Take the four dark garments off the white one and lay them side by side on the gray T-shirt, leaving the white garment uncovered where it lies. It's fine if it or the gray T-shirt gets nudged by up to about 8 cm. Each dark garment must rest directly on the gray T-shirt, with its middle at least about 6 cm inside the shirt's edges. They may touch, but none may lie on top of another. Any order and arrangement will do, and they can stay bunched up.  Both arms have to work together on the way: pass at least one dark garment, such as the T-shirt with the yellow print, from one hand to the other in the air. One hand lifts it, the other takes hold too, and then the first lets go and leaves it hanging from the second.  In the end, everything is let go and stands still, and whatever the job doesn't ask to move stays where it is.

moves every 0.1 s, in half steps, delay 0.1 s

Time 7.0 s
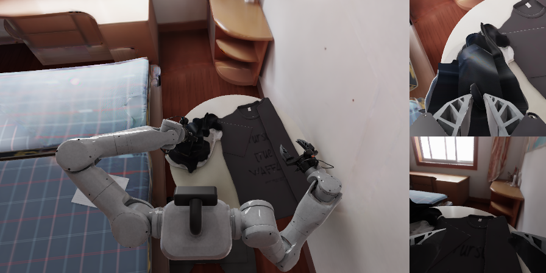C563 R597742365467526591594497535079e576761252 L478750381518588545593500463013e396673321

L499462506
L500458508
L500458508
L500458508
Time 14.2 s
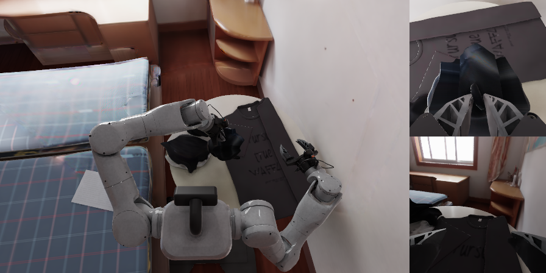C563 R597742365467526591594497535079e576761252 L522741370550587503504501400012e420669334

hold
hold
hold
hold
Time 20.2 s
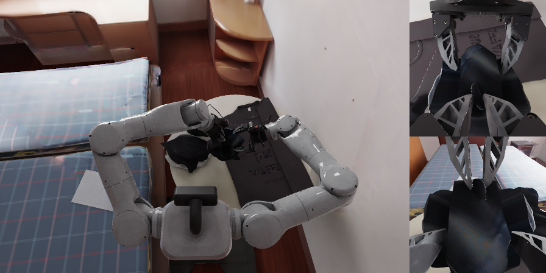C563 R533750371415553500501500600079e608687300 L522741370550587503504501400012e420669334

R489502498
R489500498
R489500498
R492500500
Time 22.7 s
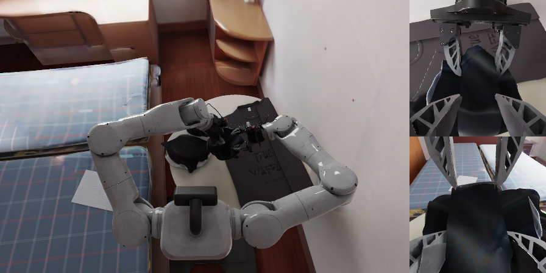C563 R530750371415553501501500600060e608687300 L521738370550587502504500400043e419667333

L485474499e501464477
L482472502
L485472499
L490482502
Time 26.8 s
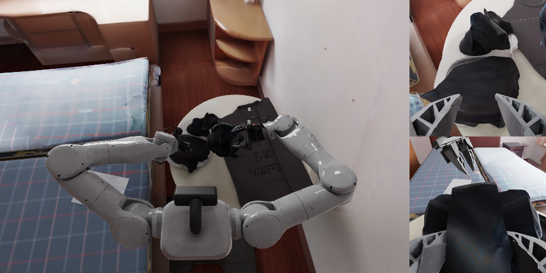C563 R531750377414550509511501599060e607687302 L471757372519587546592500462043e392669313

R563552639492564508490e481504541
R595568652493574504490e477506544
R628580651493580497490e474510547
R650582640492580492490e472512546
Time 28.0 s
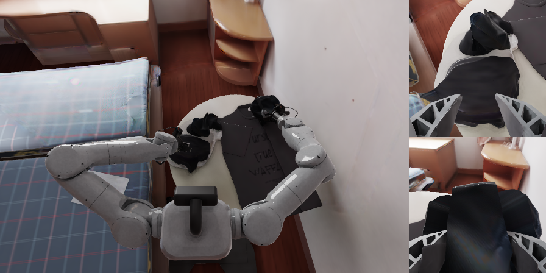C563 R590776434477553582596501526060e596692320 L471757372519587546592500462043e392669313

hold
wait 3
R500512500
R500524500
R500532498
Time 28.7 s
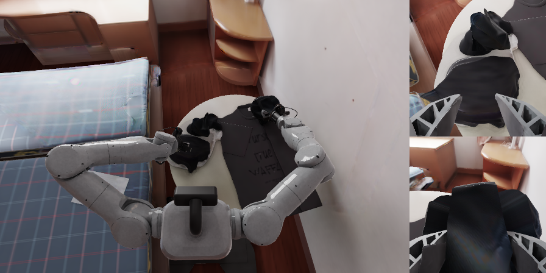C563 R590777435478553582597500526060e596693321 L471757372519587546592500462043e392669313

R500526498
R500524498
R498524500e482506519
R498524500e480504521
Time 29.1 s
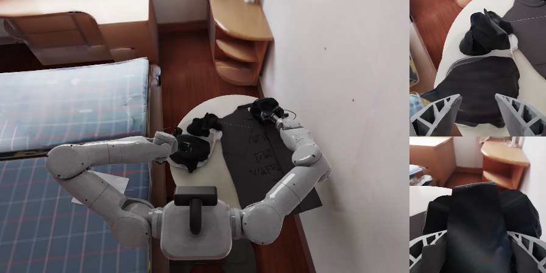C563 R590782435478553582597501526060e594696323 L471757372519587546592500462043e392669313

R501524498
R503514497500500498520
R503510495500500498520
R501508494498500499517
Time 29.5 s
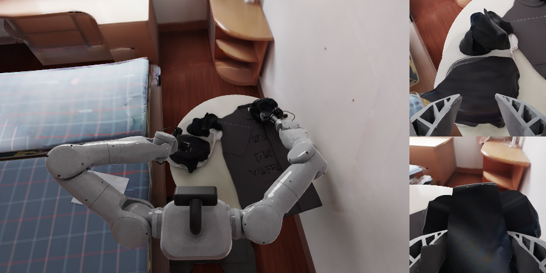C563 R590784435478552582597500526061e592697325 L471757372519587546592500462043e392669313

R501508494
R501506496
R501504496
R499504496
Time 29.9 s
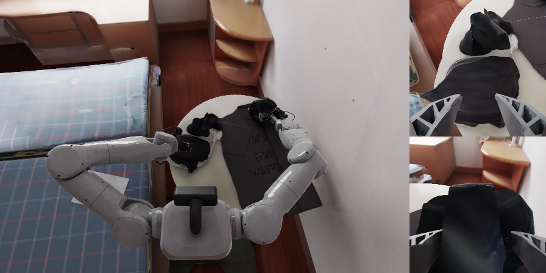C563 R590785435478553582597500526078e592696325 L471757372519587546592500462043e392669313

R499490496
R501478496
R504468499
R503468497
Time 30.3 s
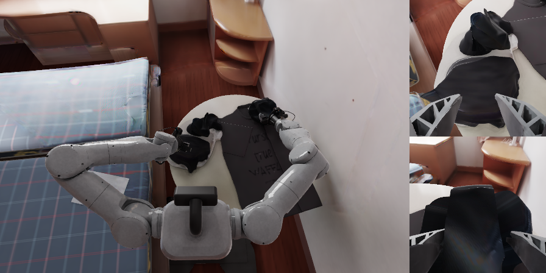C563 R590783434478554581596500526078e592694324 L471757372519587546592500462043e392669313

R503468497e497470497
R501468498e496470499
R500468498
R500474498
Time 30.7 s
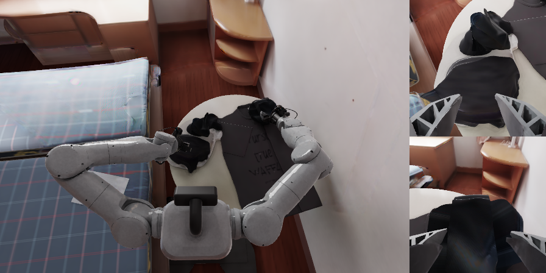C563 R590777433478554582597500526078e593689323 L471757372519587546592500462043e392669313

R501474498
R501472498
R501468498
R503468497
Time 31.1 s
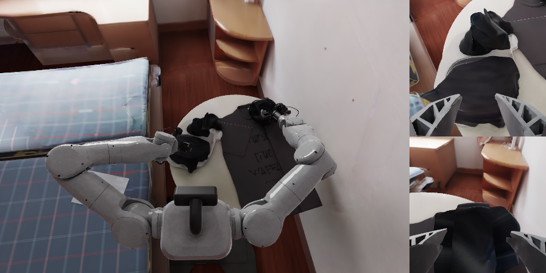C563 R590772433478554581596500526078e594685321 L471757372519587546592500462043e392669313

R503474497
R502486500
hold
hold
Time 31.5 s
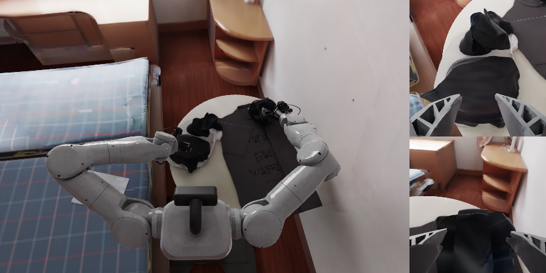C563 R590768433478553582596500526078e594683320 L471757372519587546592500462043e392669313

hold
R470496503498492500500e495496505
R385484508491468496500e476484520
R282464506484438491500e447468539
R211450483478420485500e421454549
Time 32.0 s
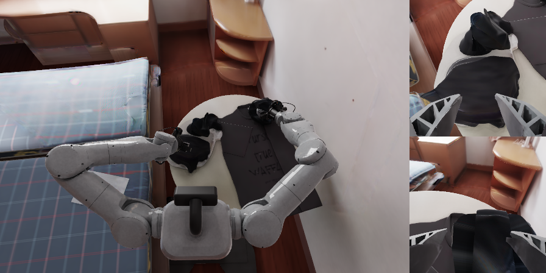C563 R576767432467559574591499541078e591681322 L471757372519587546592500462043e392669313

R200450445474414475500e407448548
R221456413472414469500e399450542
R276464400476426467500e401456533
R337474409481446470500e417466521
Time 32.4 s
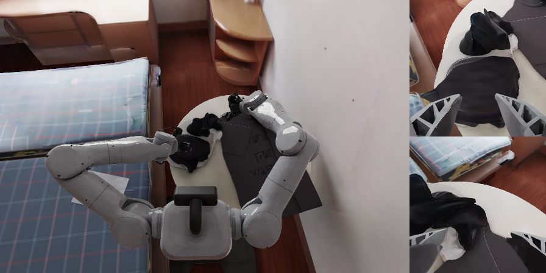C563 R521760419449579533553499585078e574672331 L471757372519587546592500462043e392669313

R404482438489468480500e447478510
R457490475497486495500e478492503
R491498496
R498500500
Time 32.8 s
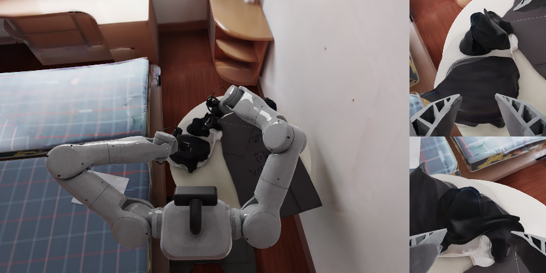C563 R504757409453587517535500594078e564668333 L471757372519587546592500462043e392669313

hold
hold
hold
R491508504500500500460
R483516508500500500460
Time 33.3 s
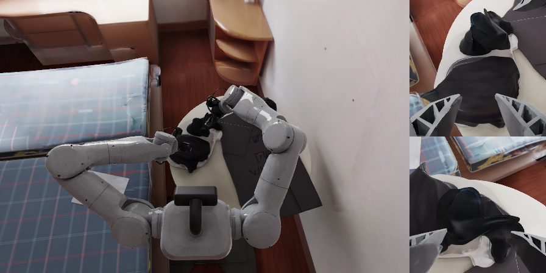C563 R504758409453587517535500594071e564668333 L471757372519587546592500462043e392669313

R477520507500500500472
R477520507500500500491
R483512506
R485514508
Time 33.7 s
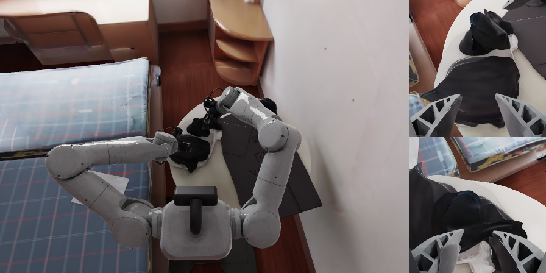C563 R501761410453587517535500594037e561670336 L471757372519587546592500462043e392669313

R481518508
R477522507
R477522507
R478520509
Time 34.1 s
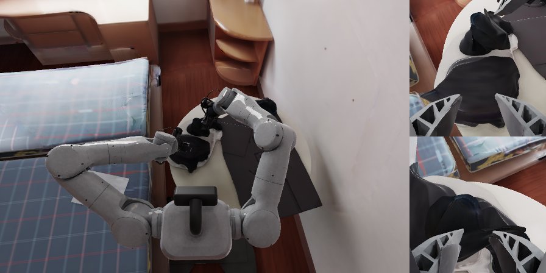C563 R498765412453587517535500594037e558673338 L471757372519587546592500462043e392669313

R485514506
R491518504
R495524503
R494520501
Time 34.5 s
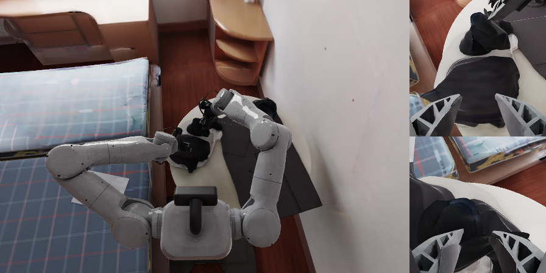C563 R495769413453587517535500594037e556676339 L471757372519587546592500462043e392669313

R496514501
R498510500
R500508500500500500463
R500506500500500500463
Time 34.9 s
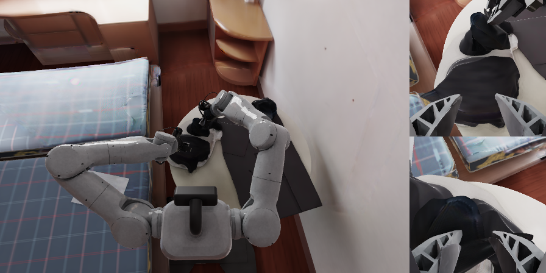C563 R495771413453586517535500594030e555678340 L471757372519587546592500462043e392669313

R500506498500500500477
R500504498500500500485
R500504498500498500485
R500504498500500500485
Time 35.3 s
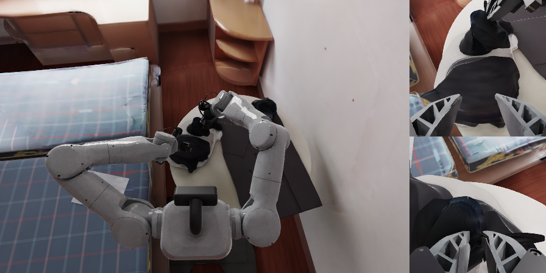C563 R495771413453586518535500594015e555678340 L471757372519587546592500462043e392669313

R501496498
R501490498
R501478498
R500468500e492478494
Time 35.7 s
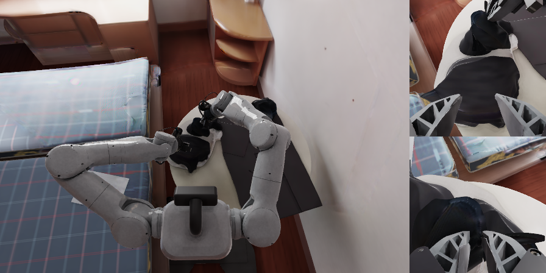C563 R495771413453586518535500594015e556678340 L471757372519587546592500462043e392669313

R499462502e492476494
R499464504501498498487
R499464502500498500487
R499462504502500501488
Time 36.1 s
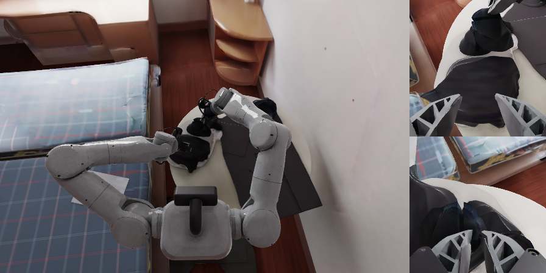C563 R495765412453587516534501594013e555674338 L471757372519587546592500462043e392669313

R500460508
R497460505
R497460503
R497462505
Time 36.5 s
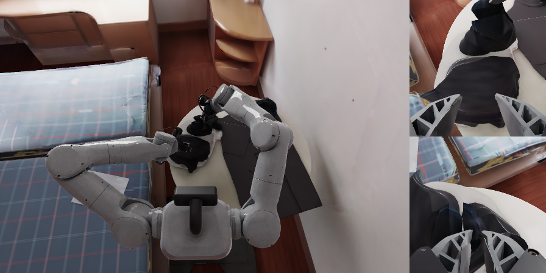C563 R495760413453587517535500594013e555671337 L471757372519587546592500462043e392669313

R497462505
R497460505
R497456505
R497456505
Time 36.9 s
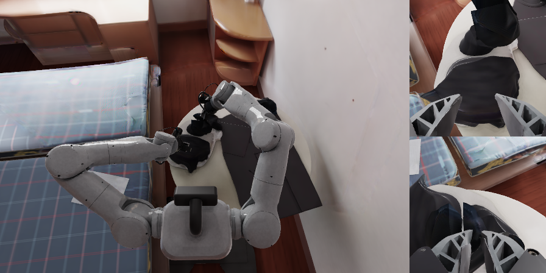C563 R495754412453587517535501594013e555668336 L471757372519587546592500462043e392669313

R497458505
R497460505
R497472505
R497482507
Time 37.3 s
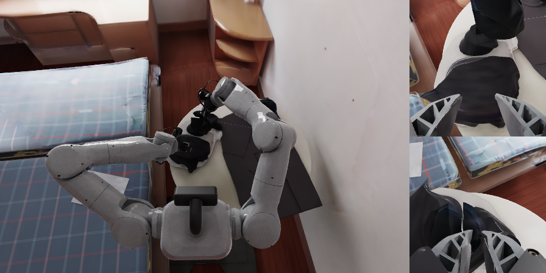C563 R495749412453587517535500594013e555666335 L471757372519587546592500462043e392669313

R497490505
R497490503
R497492503
R497492503
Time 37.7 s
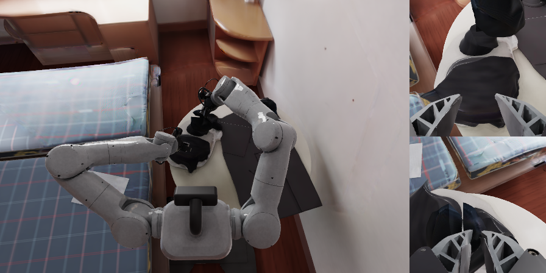C563 R495748413453587517535500594013e555665334 L471757372519587546592500462043e392669313

R499492502
R498496500
hold
hold
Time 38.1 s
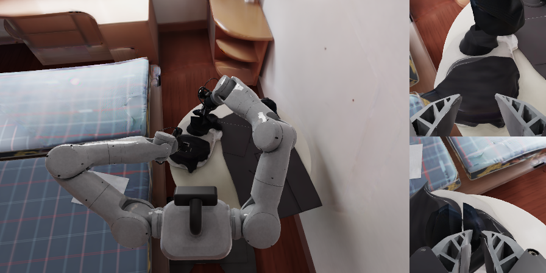C563 R495747413453586517535500594013e555665334 L471757372519587546592500462043e392669313

hold
R506500501e502502501
R523500503499498502490e520508499
R550500505499498504490e545516498
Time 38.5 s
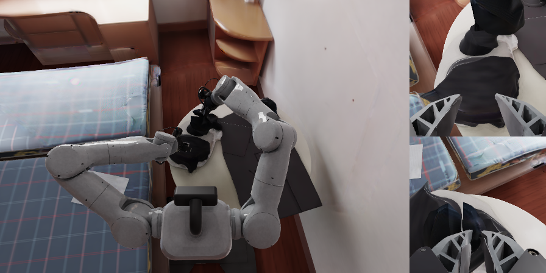C563 R496747413453586517534500594013e557666334 L471757372519587546592500462043e392669313

R576504509500502508490e568524492
R599508504500502510490e587532484
R622514496498502511490e599540477
R642520492499504513490e607548465
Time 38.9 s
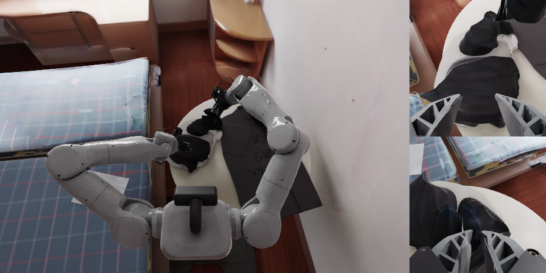C563 R512747414449584517533501594013e570671332 L471757372519587546592500462043e392669313

R658528484500506510490e610554452
R676538469501508506490e611558437
R683542455501510504490e604560425
R686548442500512502490e595560414
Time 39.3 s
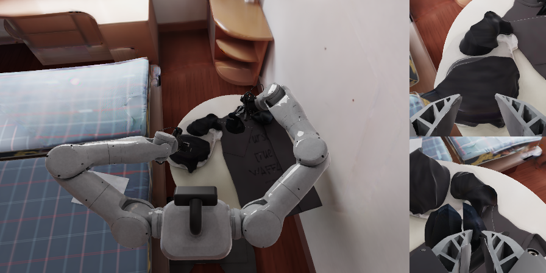C563 R546753410446582520536501593013e591681321 L471757372519587546592500462043e392669313

R683550429500514498490e581558407
R676552416497514495490e568552404
R660548409497512495490e552546408
R639544410496512493490e540538415
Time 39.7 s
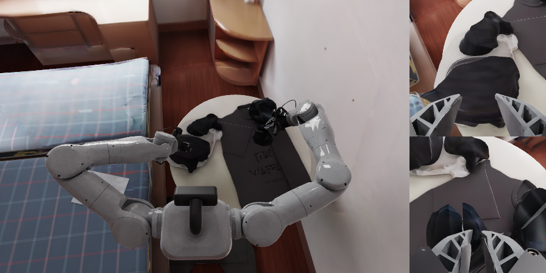C563 R583762395451584524544500590013e607692304 L471757372519587546592500462043e392669313

R614538418496512493490e528530426
R580528436497508495490e518522445
R546516460498504499490e509512469
R516508482e504504489
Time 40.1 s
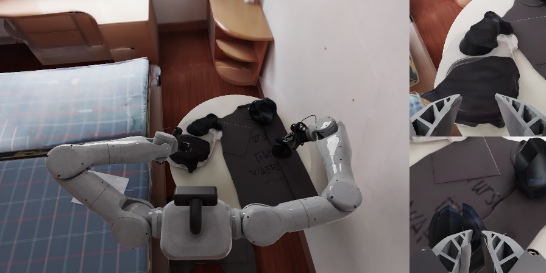C563 R604769381457586525549499587013e612697291 L471757372519587546592500462043e392669313

R505504495
hold
hold
hold
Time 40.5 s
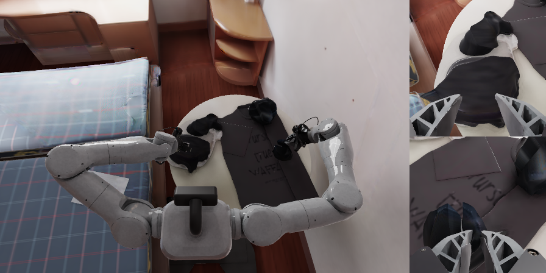C563 R605769380456586525550500587013e613697289 L471757372519587546592500462043e392669313

hold
R500514498
R500524498
R501534496
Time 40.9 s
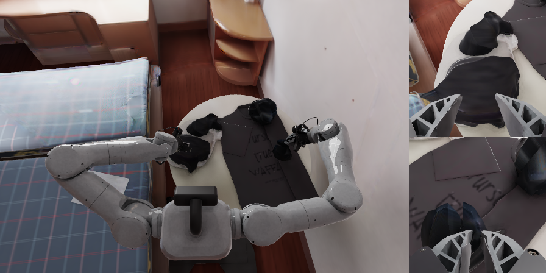C563 R605771380456586526550499587013e612698290 L471757372519587546592500462043e392669313

R501532498
R501532498
R500530498e497490513
R501528496e497488513
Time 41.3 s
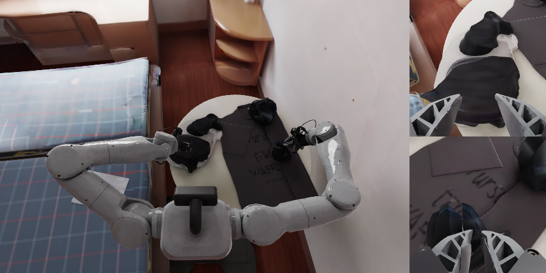C563 R605776380456586526550500587013e612698291 L471757372519587546592500462043e392669313

R503520497
R502518500
R501514498498502499531
R501510496498500499531
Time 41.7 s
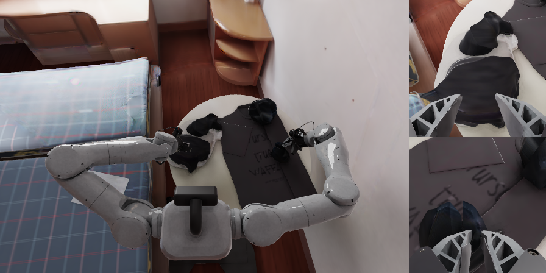C563 R605780380456586526550499587016e612697293 L471757372519587546592500462043e392669313

R501506498498500500524
R501504498500500500506
R501504496
R501504496
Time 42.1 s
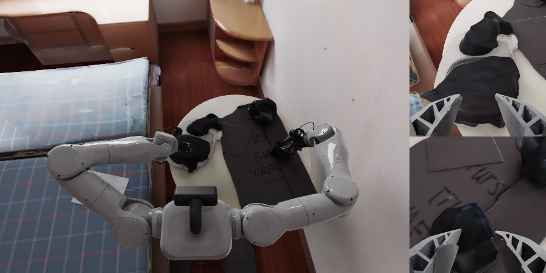C563 R605780380456586525550500587042e612697293 L471757372519587546592500462043e392669313

hold
R503490497
R505478497
R504476499
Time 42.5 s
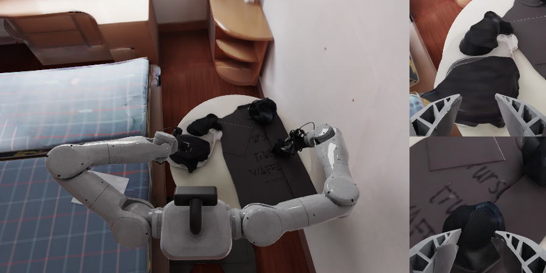C563 R605780379457587525550500587043e612697292 L471757372519587546592500462043e392669313

R502474501
R504472499
R504468499
R502470500
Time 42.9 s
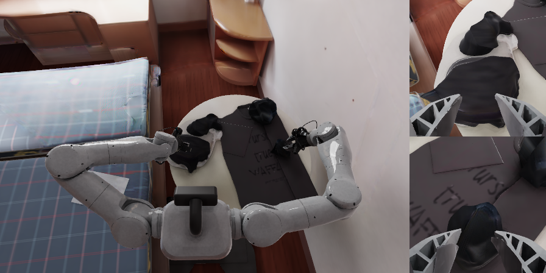C563 R606775378457587525550500587043e612696291 L471757372519587546592500462043e392669313

R500482502
R499492502
hold
hold
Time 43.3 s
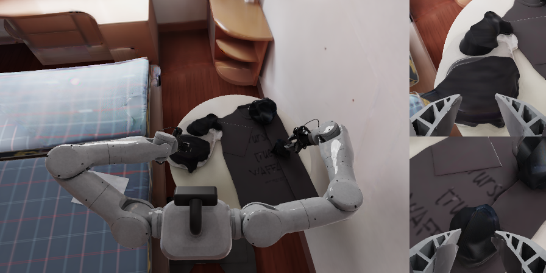C563 R607772379457587525550500587043e612696290 L471757372519587546592500462043e392669314

L503510505
L504522509
L505530511
L505530511
L502520508
